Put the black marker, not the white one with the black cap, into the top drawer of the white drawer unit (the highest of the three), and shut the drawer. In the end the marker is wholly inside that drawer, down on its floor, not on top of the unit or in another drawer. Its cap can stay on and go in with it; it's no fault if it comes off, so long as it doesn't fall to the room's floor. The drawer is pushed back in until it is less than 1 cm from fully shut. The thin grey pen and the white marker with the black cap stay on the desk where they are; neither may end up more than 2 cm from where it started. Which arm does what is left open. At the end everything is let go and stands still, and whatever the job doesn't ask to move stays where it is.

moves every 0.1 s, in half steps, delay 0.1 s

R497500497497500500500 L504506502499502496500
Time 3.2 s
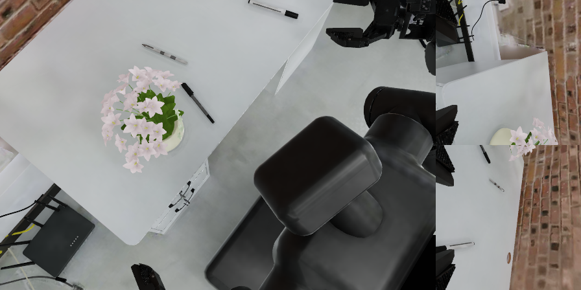C574 R557696395407528522523501597082e636702304 L444693240448556565577498564082e523692159

R495502494496498498500 L508512503499504493500
R488502490492496494500 L517530506499508482500
R482504484485496492500e527474527 L524542508498510474500e511436462
R474506475479494486500e532468541 L536562513497510462500e505412452
R472510469475492482500 L549586512495512450500
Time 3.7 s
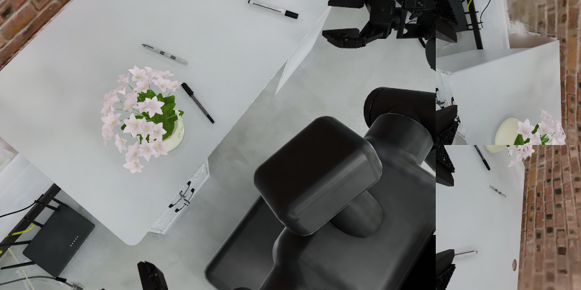C574 R552697390408537514520514597082e639699314 L450703242467566567580481557082e520682153

R459508459473488479500 L557600521497508443500
R451510453468488478500 L560606526495502439500e444430475
R440510444469490472500 L565612532498494439500e448444482
R434510441470492468500 L565618532498486442500
R429508441477492467500e517386631 L564616536503474448500
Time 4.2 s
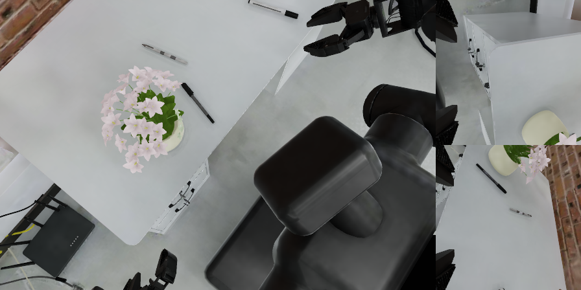C574 R538700377417556494517535592082e639688339 L463730251498574567558446561082e514671149

R428520433473496459500e539322625 L556612540506464454500
R418528418475502452500e519298630 L551602543513456461500
R413536412475510447500e476310636 L544594544520452468500
R413544409485520446500e435342633 L534580545525450477500
R419548409494524446500e400378625 L526568546528448483500
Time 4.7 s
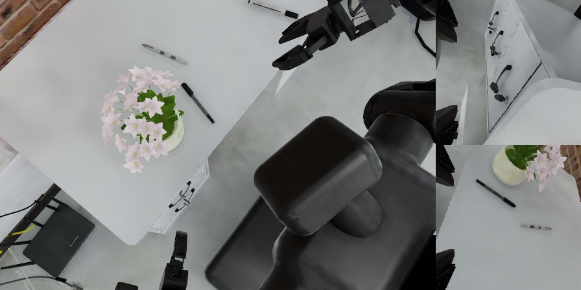C574 R521701364434574491531538587082e634663362 L472752260490565575517427566082e524678153

R427544409505528452500e375408613 L519558545530448488500
R437536420514528462500 L517552542534450493500
R447522434517528474500 L511548539535452497500
R454518444518530478500 L510546537535452497500
R464514455516528482500 L507538534535458500500
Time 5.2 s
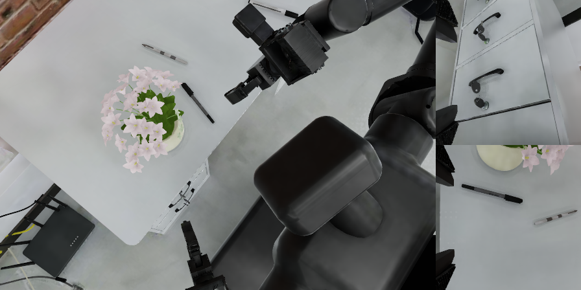C574 R503708348461591517565514575082e601642384 L474764270457541580488409540082e551691168

R472512461515522486500e344446505 L504532531534462501500e533534559
R481510474513518491500e377448491 L500526524528470501500e507530537
R485506487513516493500 L506520524523478501500
R491504490507512496500 L502514517515484502500
R493504493503506497500 L502510511510490502500e482516501
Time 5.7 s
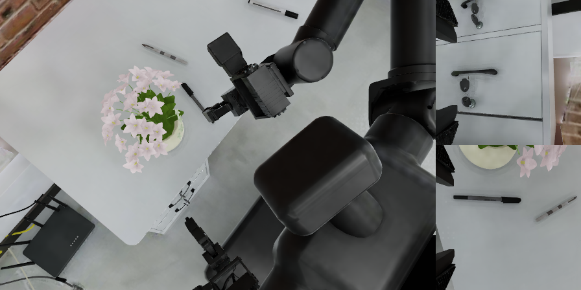C574 R498710342472591532577501563082e571632385 L474770276436522574483402514082e558698181

R496502498e482472489 L498504504e476508486
Re492474491 L503502506
R500496506
hold
hold
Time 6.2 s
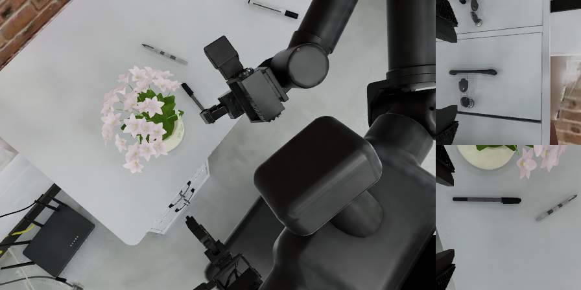C574 R497710342473591532578501563082e566629383 L474770276434520573483402512082e556700181

hold
R497506497501500499460 L496502504499502499460
R493512495503500500460 L491504508499502499460
R482526489503498500460 L475504517500500500460
R476540486503498500465e446486479 L464510525500500500463e448530494
R468550486503498503482e433488472 L455512536501500501479e434538496
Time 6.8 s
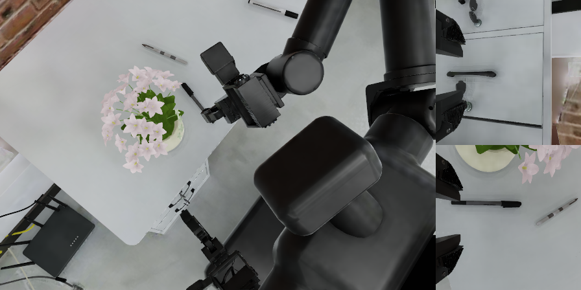C574 R493716339471590534577501564036e559630381 L468773280435521573482402513035e552704183

R465554492504500502491 L456514549501502501489
R473550500 L461510547500502500495
R478542509 L465506538
R487530512e483498491 L476504527e460520504
R491524508e485494489 L484504521e459514497
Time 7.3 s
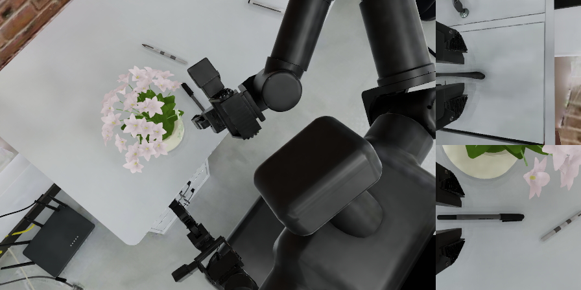C574 R487726339471589534577500564030e549630378 L460775289435521573483402513027e542710185

R493516510 L491504517
R494514508 L491502514
R499510501 L494502505
R500504500 Le489502497
Le490500495
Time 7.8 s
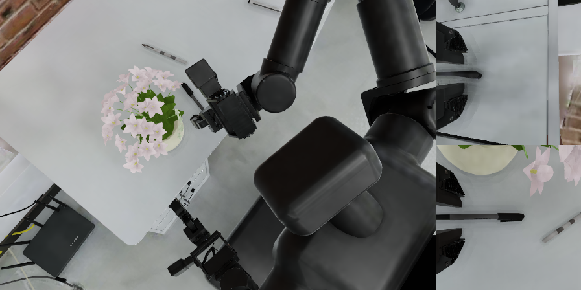C574 R486728341472589535577500563030e548630377 L459776291436521574483402513027e537712185

hold
hold
R499502499500500500470 L497498500500500500473
R500502500500500500470 L497500500500500500473
R500500500500500500479 L497500500500500500482
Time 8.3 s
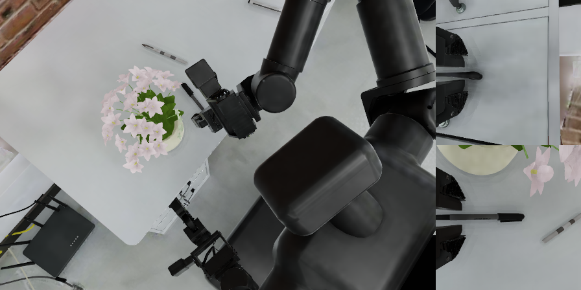C574 R486728341471589535577500564009e548630377 L459775291436521574483402513008e537712184

R500500500500500500492 L499502499500500500492
R500500500500500500492 L499502499500500500492
R500500500500500500492 L499502499500500500492
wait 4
R501492499 L506502495
R503482497 L512502489
R518464487 L532502476
R532452473 L548502464
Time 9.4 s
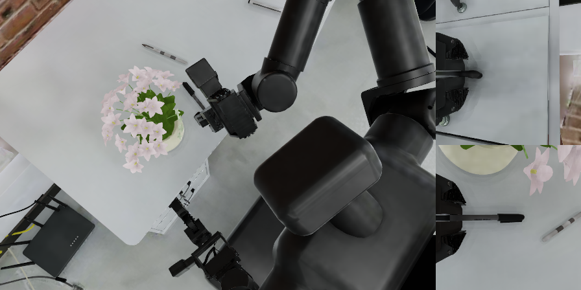C574 R488726340472589535578499563009e550628377 L461775289436520574483402512008e538710182

R549458452501482501492 L561502454e520468463
R559466440501468501492 L566502450e519464461
R563482439500450500492 L570502449
R560492442500436500492 L570502449
R552498441501434499492 L569502448
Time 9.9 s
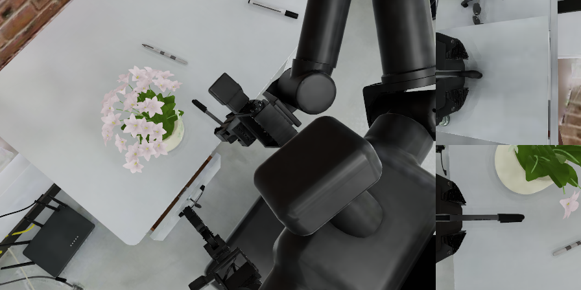C574 R502719325461589523551500586009e556622378 L477775278436520574483402512008e544703175

R536500436501434499492 L567502449
R517500433500434500492 L568502450
R504500431500434500492 L570502449
R491500432501434501492 L570502449
R480500431503432503492e468486480 L570500449
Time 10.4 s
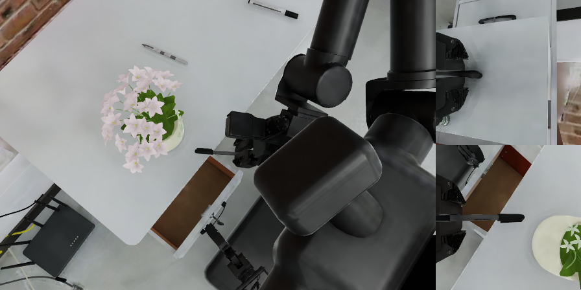C574 R507720306456590495490501600009e560615376 L493775266436520574483402512008e550694170

R474500434503432503492e458490479 L570500449
R472500431500434500492 L570500449
R470500441501442501492 L561500454
R469498449500450503492 L555500460
R480500464500466500492 L539500472
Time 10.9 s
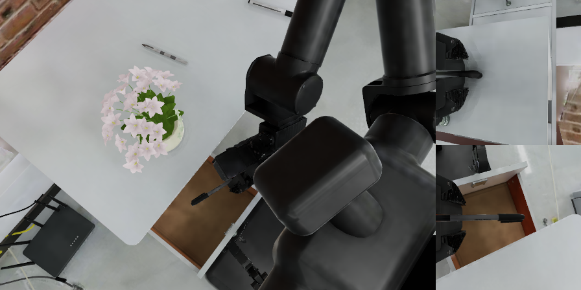C574 R501721289466589471435501576009e550611369 L510775254436520574483402512008e554687168

R484498480501480501492 L528500480
R491498490500490503492 L513500491
R496498496 L507500493e493500495
L504500496
hold
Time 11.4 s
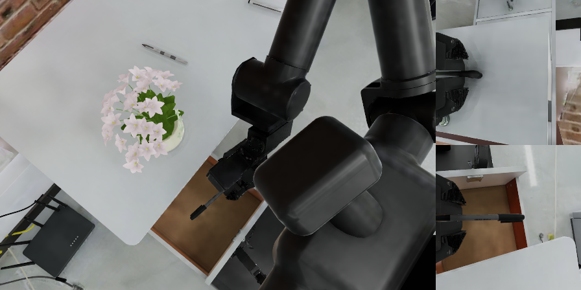C574 R500721287468589469431500572009e547611367 L512775252436521574483402512008e555686167

hold
hold
R497506497
R497516497
R497538497504498502492
R497556497504496502492
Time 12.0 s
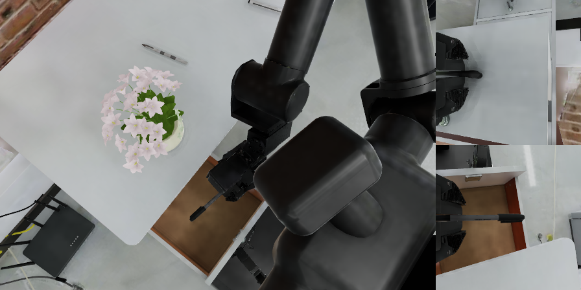C574 R499724286466589469430498571009e543615366 L512775252436521574483402512008e555686167

R500580494503494503492
R497596494504496504492
R503612492506496500492
R499616490506494503492e451616497
R498618491506494503492e465628500
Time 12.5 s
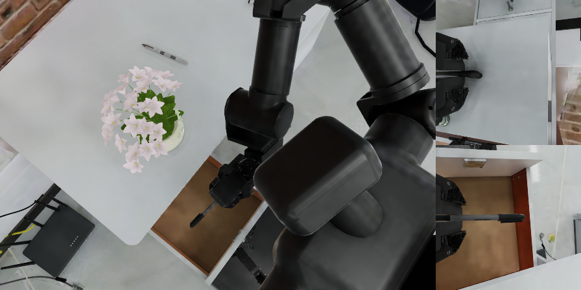C574 R496750284462588471425490566009e530636363 L512775252436521574483402512008e555686167

R502620490506494503492
R499618490507494505492
R499620493506494503492e495620486
R497606494506496503492e512616492
R500596494504498502492
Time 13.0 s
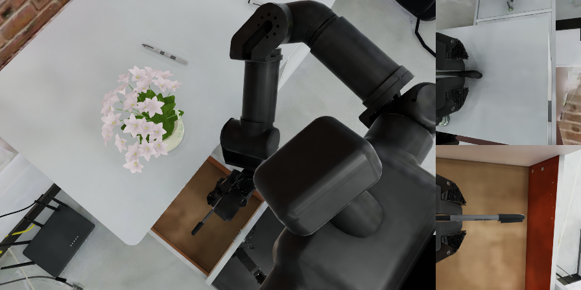C574 R495777282460588473423484561009e526660361 L512775252436521574483402512008e555686167

R496568490503496503492
R501556499504498502492e520562495
R500540500e530556505
R503530497
R497518497
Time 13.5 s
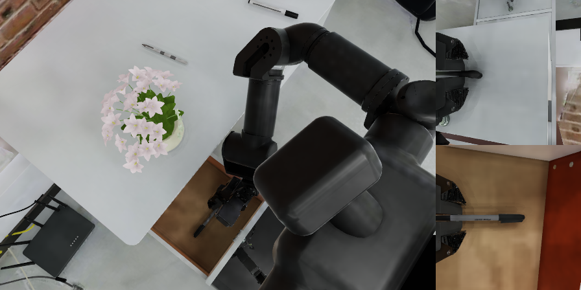C574 R495790280459587474422481559009e530676359 L512775252436521574483402512008e555686167

R497516500
R500510500e518522505
R503506500e518518508
hold
hold
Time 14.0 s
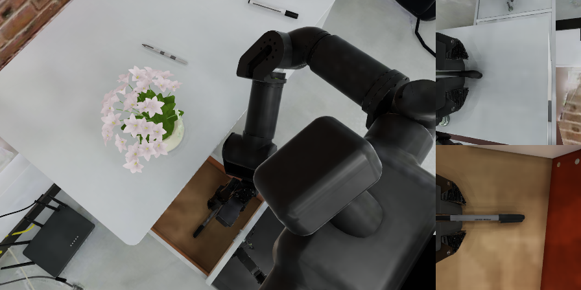C574 R495792280459587474422481559009e532680359 L512775252436521574483402512008e555686167

hold
hold
R500500500500500500518
R500500500500500500518
R500500500500500500515
R500500500500500500506
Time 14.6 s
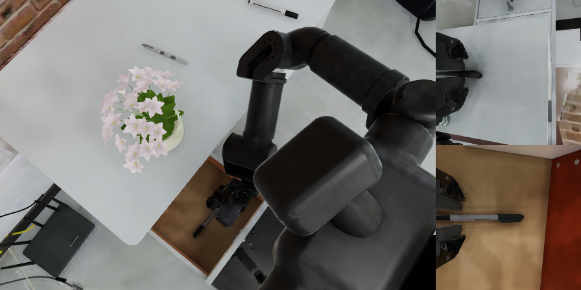C574 R495792280459587474422481559024e532680359 L512775252436521574483402512008e555686167

hold
hold
hold
hold
hold
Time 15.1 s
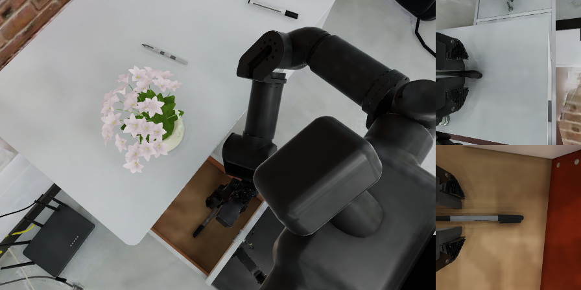C574 R495792280459587474422481559025e532679360 L512775252436521574483402512008e555686167

hold
R501490501
R501480504
R504456513
R506438519e524474538
R511410520e531460548
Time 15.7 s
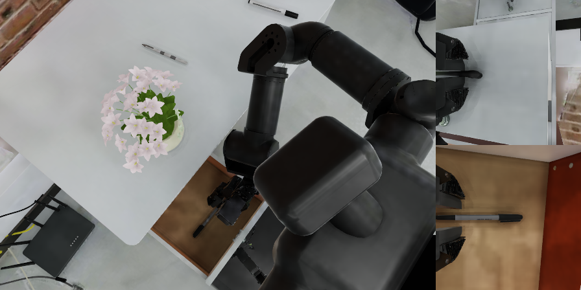C574 R497782283460588474422481559025e535672365 L512775252436521574483402512008e555686167

R513390520
R516374529
R521372540
R531378551
R537384558
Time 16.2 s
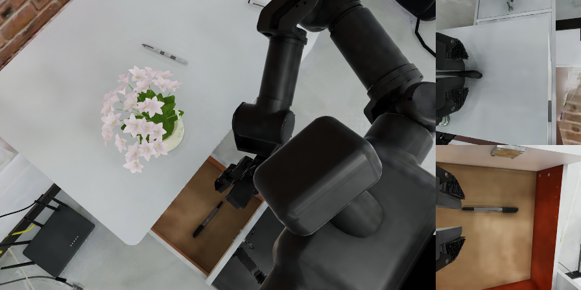C574 R505752294460588474422482560025e549655378 L512775252436521574483402512008e555686167

R544400565
R545410567
R540432558
R531446548
R523466533
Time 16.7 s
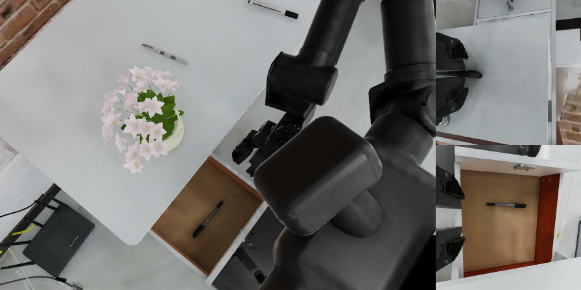C574 R514735308459587473422482559025e571641386 L512775252436521574483402512008e555686167

R513478520
R508490509
R503498503
hold
hold
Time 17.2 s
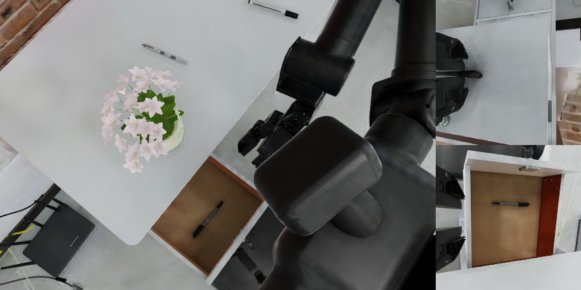C574 R516732310459587474422481559025e580638387 L512775252436521574483402512008e554687167

L491500505
L485500511
L464500525
L446500539
L432500550
L424500554
L420500558
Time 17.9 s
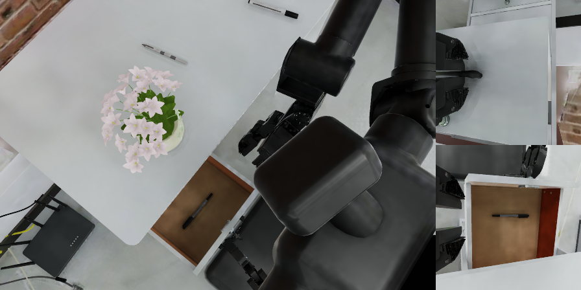C574 R516732310459587474422481559025e580639387 L498775263436521574483402513008e550692169

L420500558
L420500558
L420500558
L420500558
L421500556
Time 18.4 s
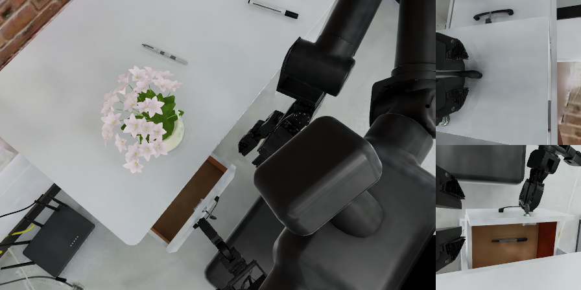C574 R516732310459587474422481559025e580638387 L481775275436521574483402512008e544700173

L421500556
L421500556
L432500550
L440500542
L456500529
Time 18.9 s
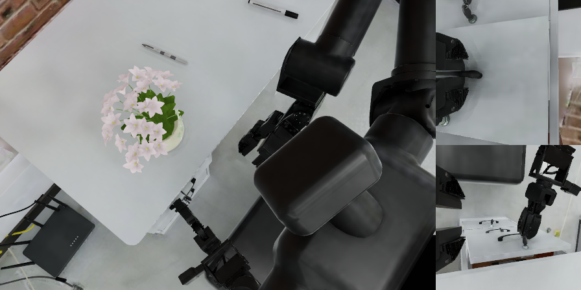C574 R516732310459587474422481559025e580638387 L464775287436521574483402512008e537709180

L468500521
L477500516
L480500513
L488502508
L493502504
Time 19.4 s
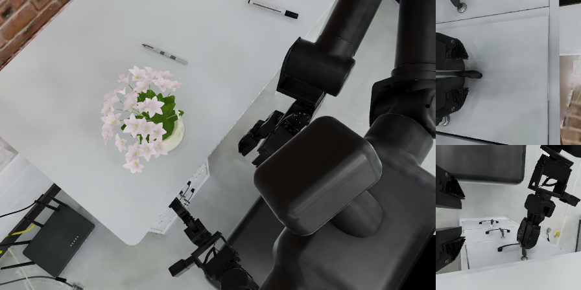C574 R516732310459587474422481559025e580638387 L459775291436520574483402512008e534712183

L496502501
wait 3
L497500500500498500532
L497500500500500500532
L500500503500500500526
L501500504500500500511
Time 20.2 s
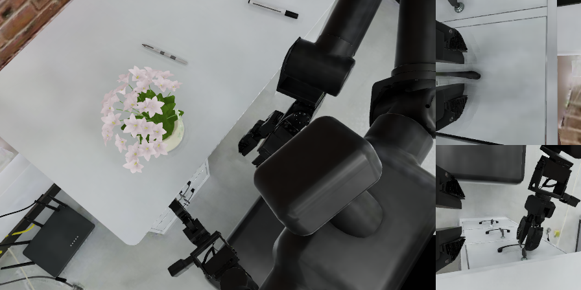C574 R516732310459587474422481559025e580638387 L458776291435521573483402512036e534712183

L501498504
hold
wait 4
L504498496
L509496489
L522494474
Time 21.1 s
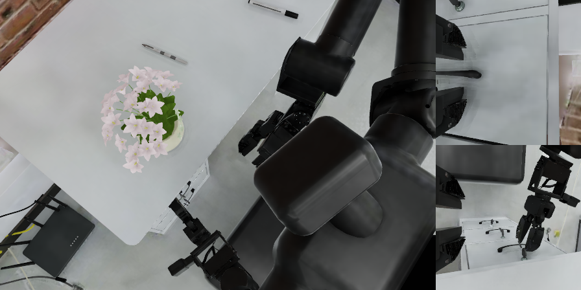C574 R516732310459587474422481559025e580638387 L460775290435520574483402512039e535710181

L533492462
L542492448
L548488440
L546490444
L540492452
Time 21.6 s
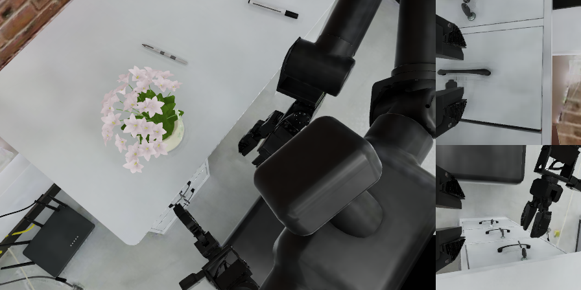C574 R516732310459587474422481559025e580638387 L469771279435520574483402512039e539704174

L524496467
L515498478
L505498487
L502500493
L499500496
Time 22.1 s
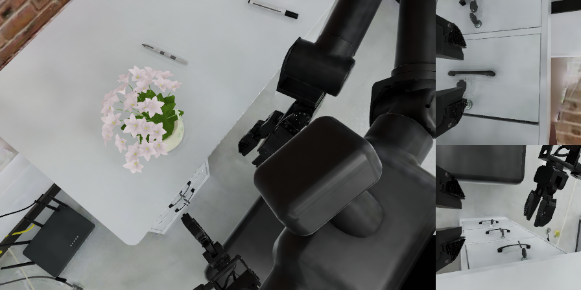C574 R516732310459587474422481559025e580638387 L473771275435521574483402512039e541700171

L499500496
L499500496
hold
hold
hold
hold
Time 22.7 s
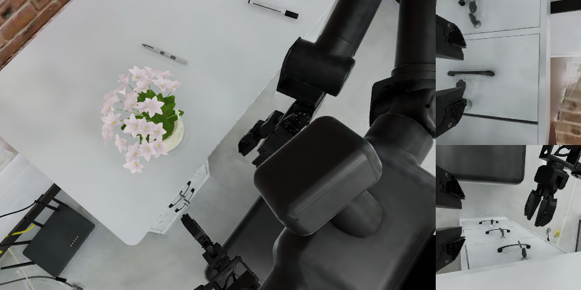C574 R516732310459587474422481559025e580638387 L473771275435521574483402512039e541700170

hold
hold
hold
hold
hold
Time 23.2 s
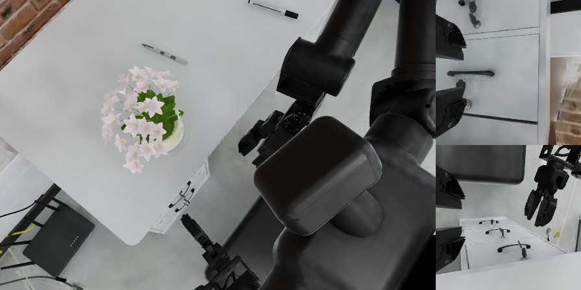C574 R516732310459587474422481559025e580638387 L473771275435521573483402512039e541700170

hold
hold
hold
hold
hold
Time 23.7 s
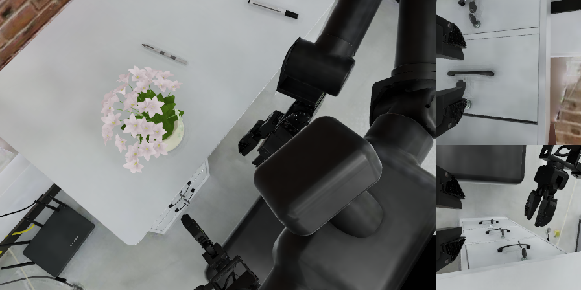C574 R516732310459587474422481559025e580638387 L473771275435521573483402512039e541700170

done
